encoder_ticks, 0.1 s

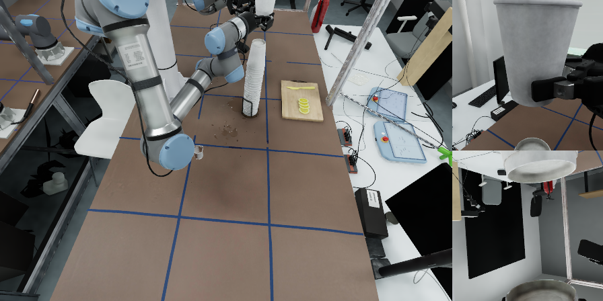R joints 46 -69 118 -16 90 -147, 501 -124 565, 58 81 -1, -81 58 9, 70. L joints -31 -136 -118 -123 -87 -24, 450 -72 517, 52 -76 -38, -83 -56 0, 88. Camera 409 -1123 1010, -3 57 -82, 100 7 2
2567,1268,3395,1865,3072,375,70,1694,501,708,649,1059,1778,88

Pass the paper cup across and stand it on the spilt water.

2567,1268,3395,1865,3072,375,70,1646,449,630,778,1014,1764,87
